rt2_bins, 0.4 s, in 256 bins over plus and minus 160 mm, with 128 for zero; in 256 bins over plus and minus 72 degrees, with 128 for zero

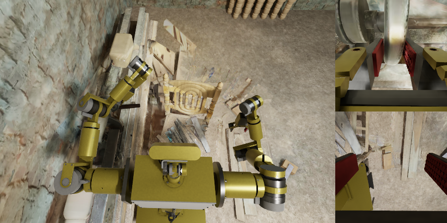R 409 -436 288, -1 -2 -100, -2 -100 2, 83. L 504 364 466, -1 65 -76, 100 1 0, 26. Camera -151 12 1445, 52 2 -86, 3 -100 -1

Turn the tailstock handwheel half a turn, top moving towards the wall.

0 128 128 128 128 128 128 0 128 134 137 118 128 127 190
